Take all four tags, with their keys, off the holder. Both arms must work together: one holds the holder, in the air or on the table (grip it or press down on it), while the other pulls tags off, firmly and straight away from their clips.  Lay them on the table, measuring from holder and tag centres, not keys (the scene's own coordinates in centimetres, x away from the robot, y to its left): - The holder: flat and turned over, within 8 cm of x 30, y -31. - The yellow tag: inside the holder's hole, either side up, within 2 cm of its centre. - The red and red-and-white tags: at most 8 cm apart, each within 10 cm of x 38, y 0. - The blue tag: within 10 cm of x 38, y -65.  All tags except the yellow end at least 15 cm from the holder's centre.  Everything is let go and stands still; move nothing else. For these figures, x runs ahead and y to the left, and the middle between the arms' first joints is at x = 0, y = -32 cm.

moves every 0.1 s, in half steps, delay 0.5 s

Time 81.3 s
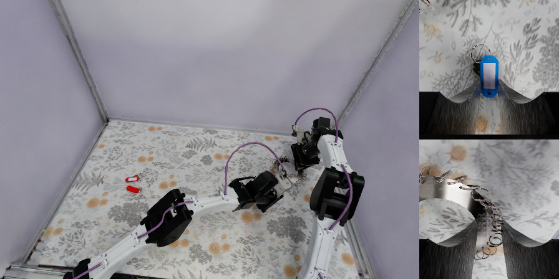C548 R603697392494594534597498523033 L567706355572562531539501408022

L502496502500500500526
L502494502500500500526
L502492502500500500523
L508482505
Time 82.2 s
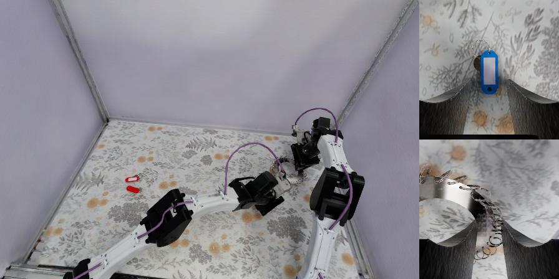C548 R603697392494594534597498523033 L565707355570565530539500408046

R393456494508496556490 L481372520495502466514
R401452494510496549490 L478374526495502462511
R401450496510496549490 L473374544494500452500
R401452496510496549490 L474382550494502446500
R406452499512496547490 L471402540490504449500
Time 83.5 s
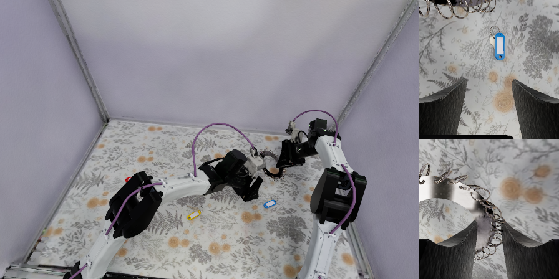C548 R578690390453580538588540525033 L546687359582553521539475411060

R410436503518494551490 L458390523496510448500
R408432505518494553490 L454386524496510448500
R408430507520492553490 L452382526496510448500
R412432503518492551490 L452388524498510450500
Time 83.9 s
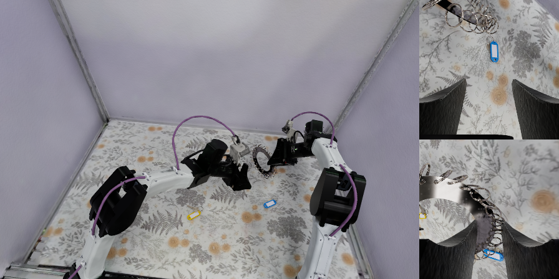C548 R568686390439569540579555526033 L538677363590539518534461414060

R412428503520492551490 L446388522498508450500
R414426503520492553490 L441390521498510450500
R418426501520490551490 L443394517498510454500
R416420501522490550490 L437390519498510452500
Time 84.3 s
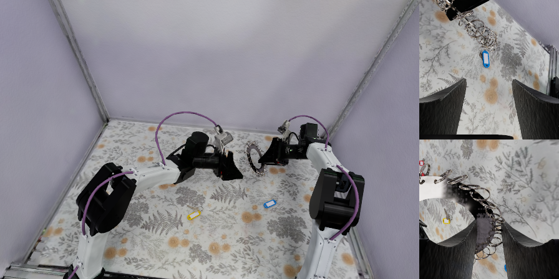C548 R557683390428555543568568527033 L530668367596523515525448419060

R416418499524488550490 L435390517498508452500
R423420494524488546490 L441402513499508458500
R421414492526488548490 L461418509499506464500
R425420492526490546490 L480438504502506470500
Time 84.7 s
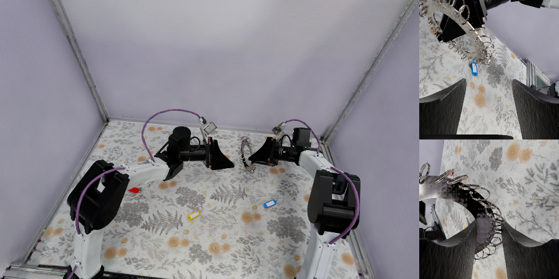C548 R546680390419538545553580528033 L522658371599506514515437424060

R437438489521490540490 L492456503502506478500
R449466488515490533490 L512476503505504484500
R463486487508494525490 L525490506505502490500
R475496488505496518490 L533498507508500493500
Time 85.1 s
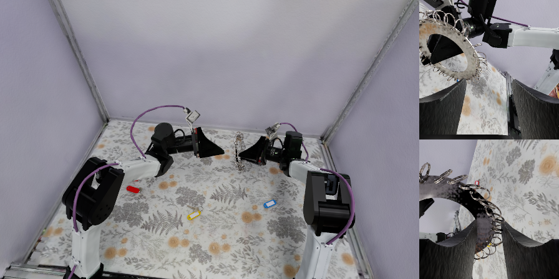C548 R535674391413518546535588531033 L513645375598488514501430428060

R483502489503498512490 L535500511508498493500
R489508493503500508490 L533498513508496493500
R494516494 L528502522506494494500
R496522496 L526506524506494496500
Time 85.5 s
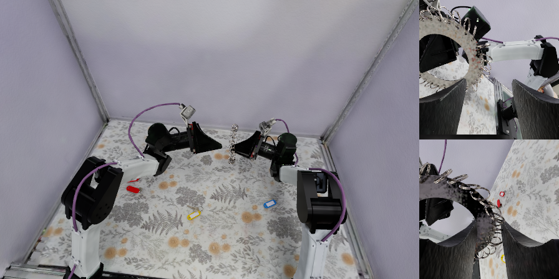C548 R526664391410498544518589541033 L512639373597480511493429430060

R496526498 L522508526506492496500
R496528498 L522508526506492496500
R496526498 L522508526506492496500
R496516500 L520506526508492497500
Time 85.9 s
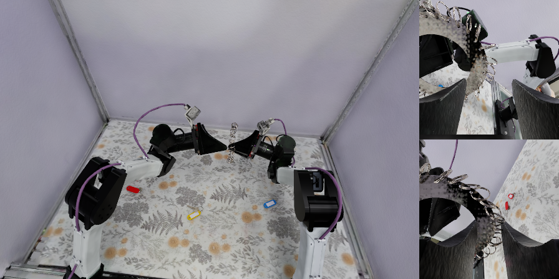C548 R524661390410492542512589543033 L516638371597478508490429430060

L516508525508494497500
R498494502 L514504523508494497500
R498494500 L514506521508494495500
R496496500 L514506519508494495500
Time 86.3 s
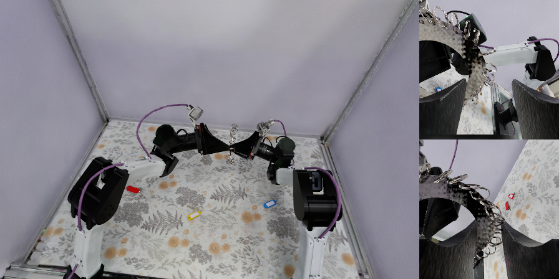C548 R523663390410492542512590543033 L518638371597478509490429431060

R496496498 L512506519508494495500
R496496498 L511506517508496497500
R496498496 L507504509508498497500
R502496500 L498494506508498497500
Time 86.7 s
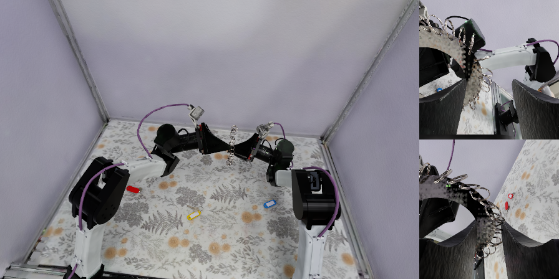C548 R524664390410491543511590541033 L519638372597478510491429431060

R508496501 L494488502506498498500
R508496501 L492486503
R508496501 L494490500
R506496502 L494490500
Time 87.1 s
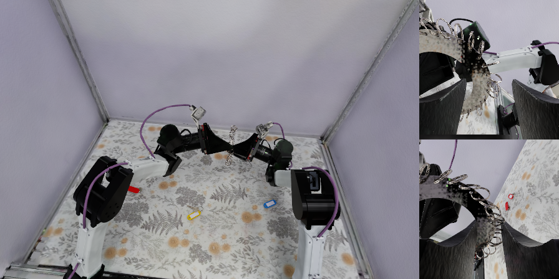C548 R522664390410491543511590542033 L521640373597478511492429430060

R504496500 L494492500
L494492500
L494492500
L494492500
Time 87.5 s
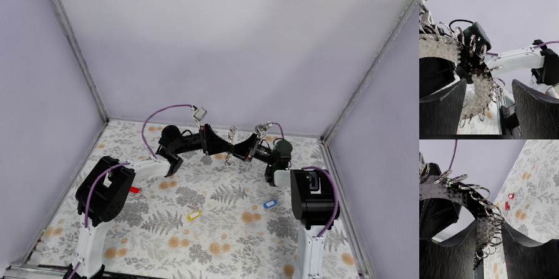C548 R522664390410491542511590542033 L522640373597477511491431429060

L496492498
L498494496
L500494496
L500494494
L500494494
L500494496
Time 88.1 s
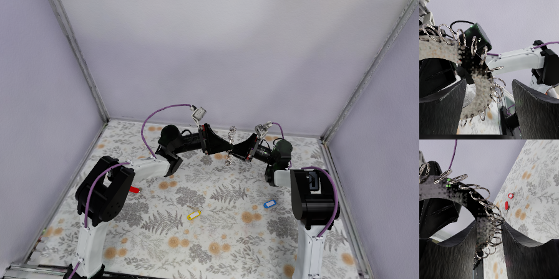C548 R522664389410491542511590542033 L521640374597477511492431428060

L500494496
L500498496
hold
L502504498
R500496500 L502504498
L502504498
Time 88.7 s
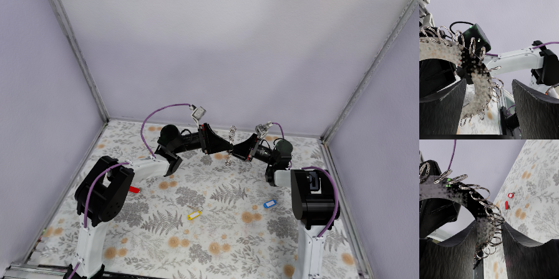C548 R522664389410491542511590542033 L521639374597477511492431428060

R500496500 L502504498
L502504498
L502504500
L502504500
L502504500
L502506502
L502508502
L504508504
L504510506
L504510506500500500460
L504510506500500500460
L504508506498500500460
R500506504 L504504502502502498467
R500506504 L504504502502502498467
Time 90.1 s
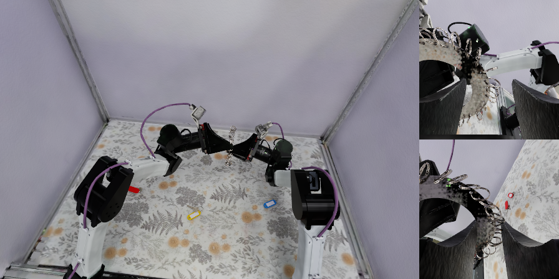C548 R522664389410492542511590542033 L521639374597477511491431428060

R500506504 L504504502502502498467
R500506504 L504504502
R500504504 L504504502
R498506502 L502504500
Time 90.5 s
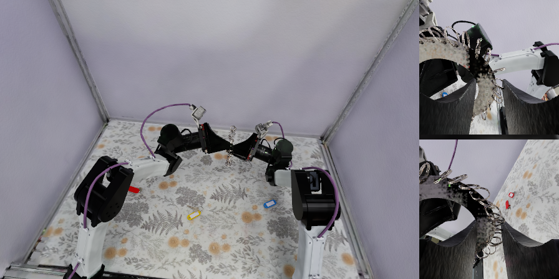C548 R522663389409491541511589544033 L521639374597477512492430429034

R498506502 L502504500
R498506502498500500534 L500504500
R500506502498500500534
R500504502498500500532
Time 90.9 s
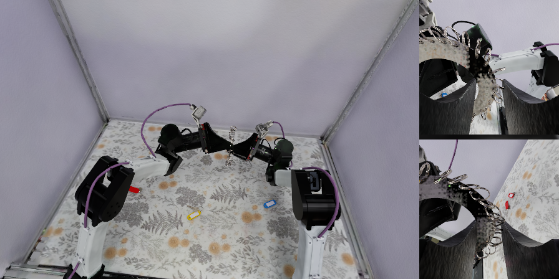C548 R522663389410491542511589544033 L521639374597477511492430429034

R500506500
R498506500
R500506500
R500506500
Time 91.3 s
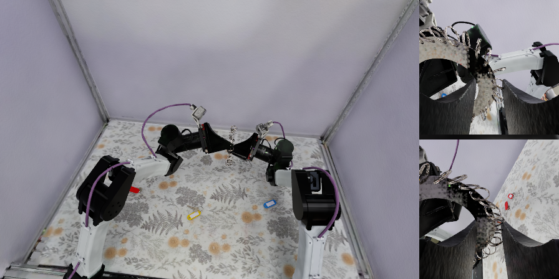C548 R523663389410491542511589544048 L521639374597476510490431429034

R500506500
R500506500
R508506497 L492500503
R518506497 L486500503
R544504493 L468504505500498504490
R569502486498502500500 L450506504500498506490
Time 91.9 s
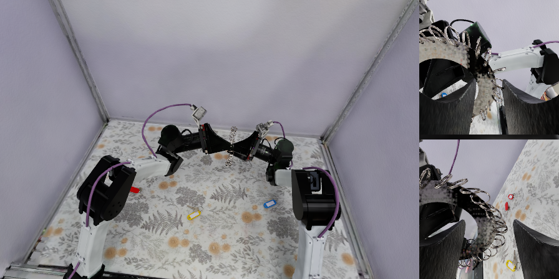C548 R523663390410491543511589543066 L522640374597476510490431428034

R589492483500508500500 L448518496501498514490
R592482477502512500500 L451518484504498522490
R580472468502514498500 L463508469508500523490
R571450464508514497500 L474508456508502529490
R571434464510518497500 L476520456509502533490
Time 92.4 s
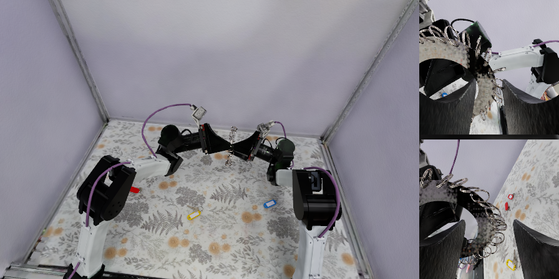C548 R525663390410491543512590542066 L521640374597477510491431428034

R572438468508520497500 L481538457505502538490
R564458473504518498500 L480560451502502546490
R552472478500516498500 L481576443502502552490
R527488484500510498500 L477584436501502558490
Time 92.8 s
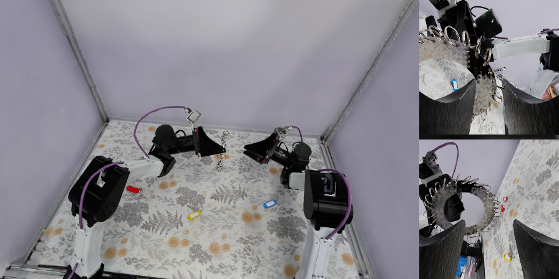C548 R541664390415492552515592537066 L515646374598486512499431428034

R511496485 L477586432503502562490
R499498488 L473588432503500564490
R499500488 L469588436503500564490
R497498488 L467580438505498562490
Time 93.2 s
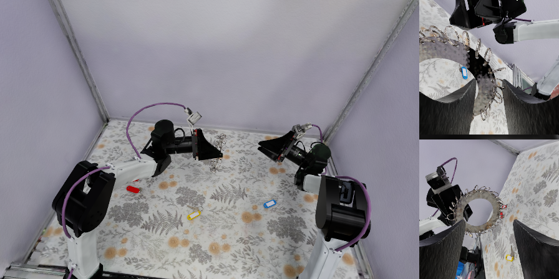C548 R553654387421490560519590540066 L513649370599501513510435424034

R499498488 L465570443507500562490
R497496490 L466560445509500559490
R500494496 L468552446511500557490
R500496498 L466550447511498557490
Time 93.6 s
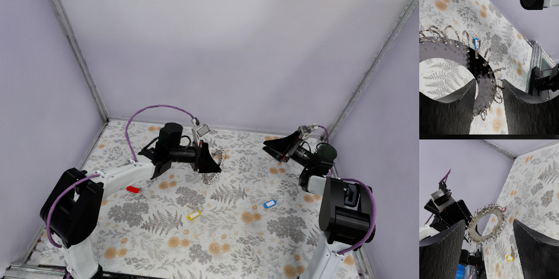C548 R556654387423491563520590538066 L512660362595528512527442423034

L464550447511498557490
L464550451511496557490
L462550453511496557490
L462554455511496557490
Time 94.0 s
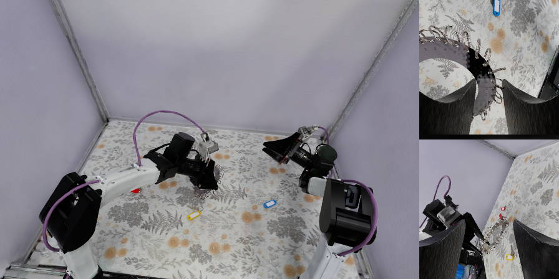C548 R555653386423491563521590538066 L509674354583555512542454422034

L460560455509494559490
L458570457507494562490
L456578457505492562490
L457576465502492554490
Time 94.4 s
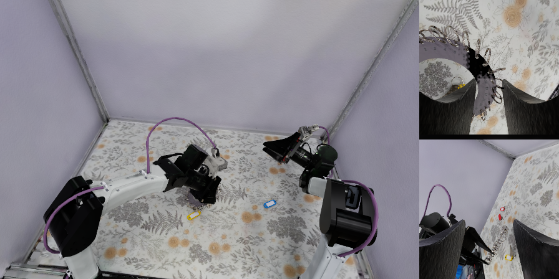C548 R555653386423491563522590539066 L507683345565575515551471419034

L460566475501490544490
L465542487500490528490
L472534496499488518490
L478528498499490510490
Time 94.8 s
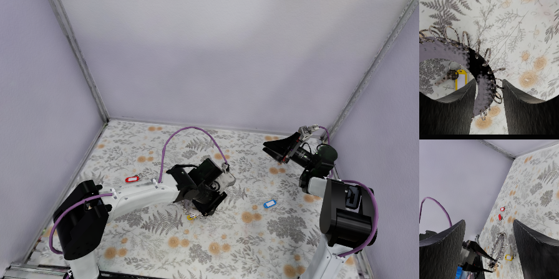C548 R555653386423491563522590539066 L506691338545587519555490417034

L480532496497492508490
L481538493497492508490
L479542492495492508490
L479544490495492508490
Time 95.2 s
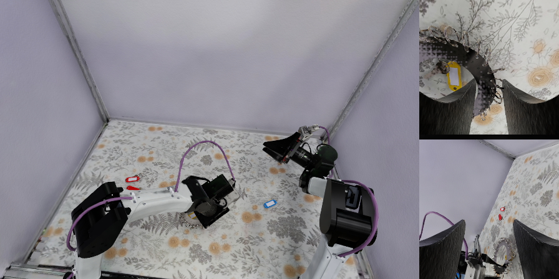C548 R555653386423491563522590539066 L503700334529594521555502416034

L479542490495494508490
L479534490494494506490
L479532490496494506490
L479532490496494506490
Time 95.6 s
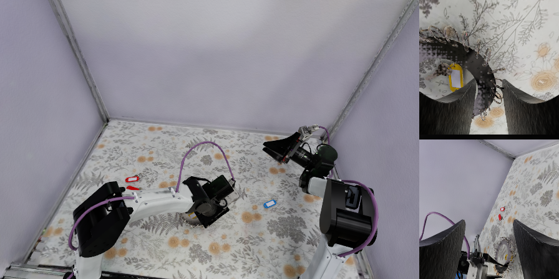C548 R555653386423491563522590539066 L503702334528593522556503417034

L479530490495494508490
L481524489495494508490
L481522489495494508490
L481518489494494506490
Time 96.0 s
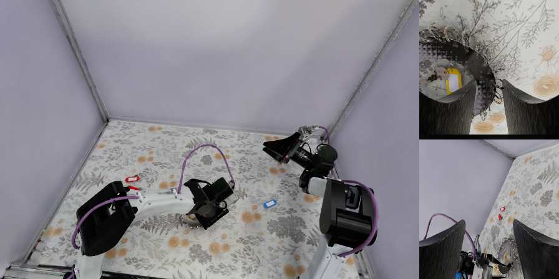C548 R555653386423491563522590539066 L503705334527594522556503417034

L481516489496494506490
L481516489496494506490
L481516489496494506490
L485512493496494506490
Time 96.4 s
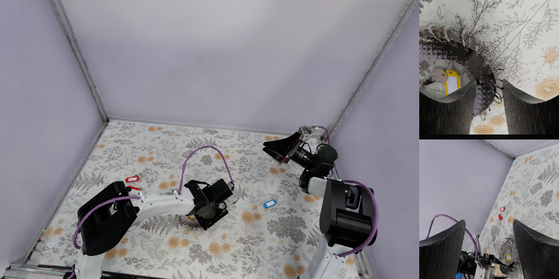C548 R555653386423491563522590539066 L503707334527594522556503417034

L490506495
L494504496
L494502496
L494500496
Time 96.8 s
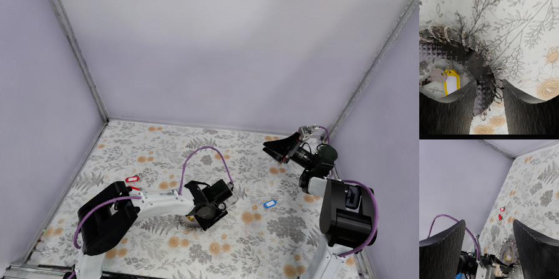C548 R555653386423491563522590539066 L502707334526594522557504418034

L496500496
L496500498
hold
hold
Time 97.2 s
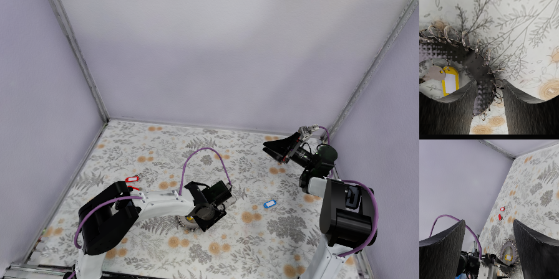C548 R555653386423491563522590539066 L501708334524594522559504419034

hold
hold
L502498502500502498522
L502496502500502498522
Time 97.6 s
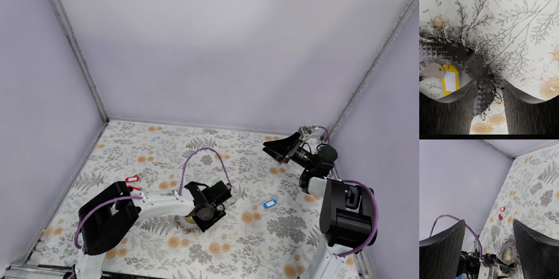C548 R555653386423491563522590539066 L500709333523595521559504419034

L504494500500502498521
L504492500
L504486500
L504482500
L502460502
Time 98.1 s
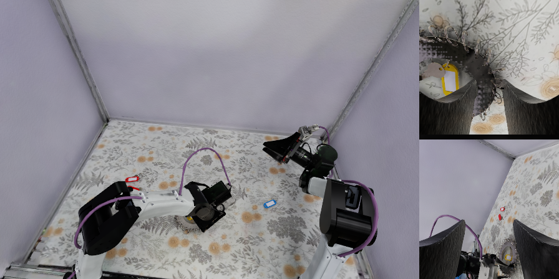C548 R555653386423491563522590539066 L500709333523595521559504419043

L500440502
L487418517502498494500
L470402530505496492500
L447400544505494488500
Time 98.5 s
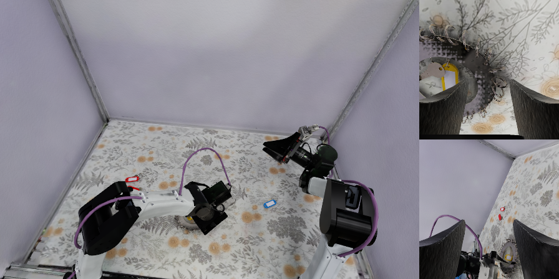C548 R555653386423491563522590539066 L500709333523595521559504419054

L436408553507492485500
L434422551505494486500
L431440542503496490500
L428452534499498492500
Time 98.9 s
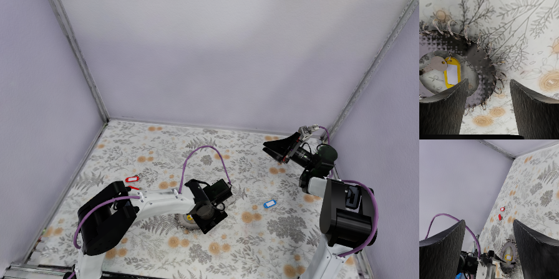C548 R555653386423491563522590539066 L499705333521596520559504419054

L428456532499498492500
L426452534499498490500
L426450534501498488500
L432450531501498488500
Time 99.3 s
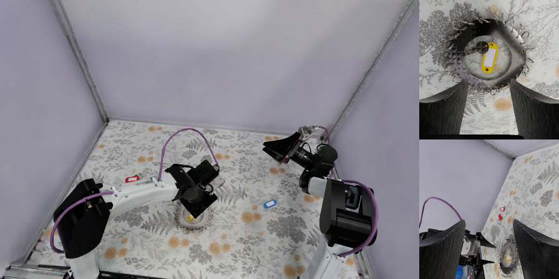C548 R555653386423491563522590539066 L490693343524593527565505424054

L453462518501502490500
L463466513499504490500
L471468510501504490500
L469464514501502488500
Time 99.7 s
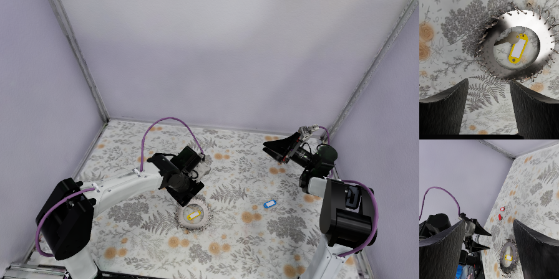C548 R555653386423491563522590539066 L478687350524593529569504428054

L471460518503502488500
L479458516505502488500
L489460513505504488500
L499460508507504487500
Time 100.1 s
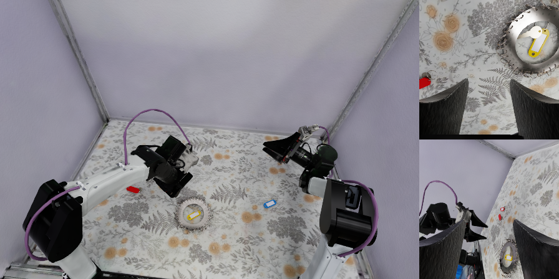C548 R555653386423491563522590539066 L470684355525592530572503430054

L499458510507504487500
L497458512507504487500
L495458514507504487500
L493458515507502487500
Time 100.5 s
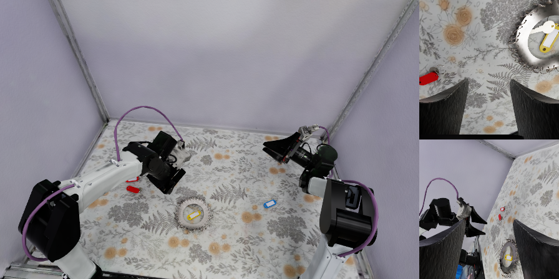C548 R555653386423491563522590539066 L464683357525592529573502432054

L497460512507504489500
L503462508507504489500
L507464508507504489500
L508466505507504489500
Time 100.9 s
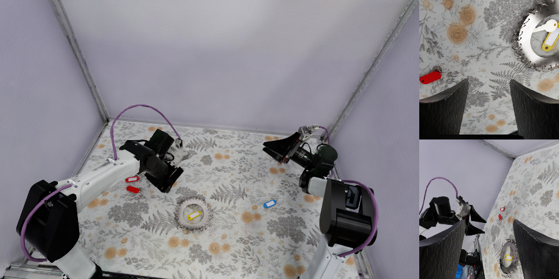C548 R555653386423491563522590539066 L462682358525592529573501432054

L508466505507504489500
L508466505507504489500
L506468506507504489500
L504478504503502492500
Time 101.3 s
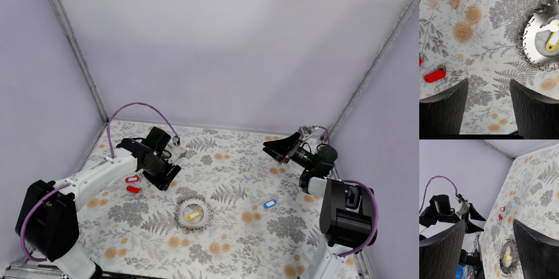C548 R555653386423491563522590539066 L461681359525592529574501432054

L502492502
L502504500
L500508498
L500510498
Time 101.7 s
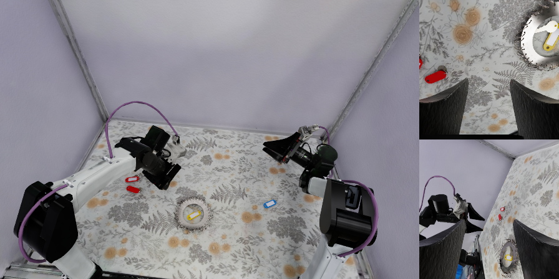C548 R555653386423491563522590539066 L461678359528591531573501432054

L500510500
L500508500
L500508500
L500508500
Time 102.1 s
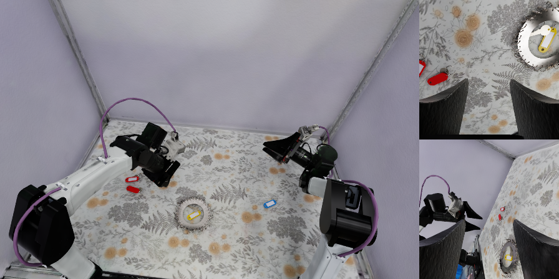C548 R555653386423491563522590539066 L462675360531589532573499431054

L500508500
L500508500
L500506500
hold
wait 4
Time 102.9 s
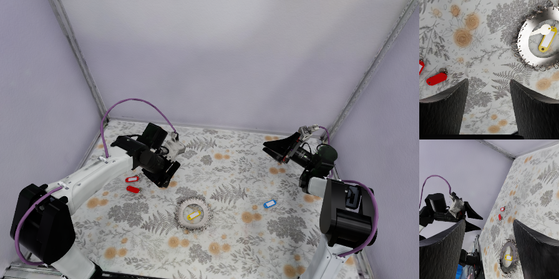C548 R555653386423491563522590539066 L462676360531590531573499431054

hold
hold
hold
hold
